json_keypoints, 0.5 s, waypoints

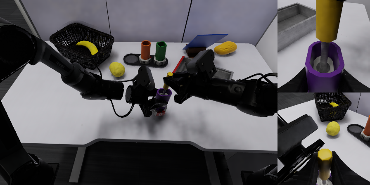R 248 -55 186, 56 77 -31, 80 -60 -5, 16. L 249 -44 86, 20 -88 -42, -98 -22 -1, 34. Camera -93 16 536, 63 4 -77, 5 -100 -1
{"right": {"points": [180.6, -147.3, 223.7, 233.9, -44.6, 187.2, 262.3, -66.1, 185.5]}, "left": {"points": [224.5, 61.9, 136.9, 222.3, -49.9, 85.6, 274.9, -38.2, 86.3]}}

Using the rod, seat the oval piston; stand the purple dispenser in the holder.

{"right": {"points": [179.9, -146.1, 201.3, 238.7, -49.0, 161.1, 254.6, -61.1, 160.2]}, "left": {"points": [223.5, 60.8, 137.6, 237.2, -47.8, 87.6, 256.8, -43.6, 87.9]}}
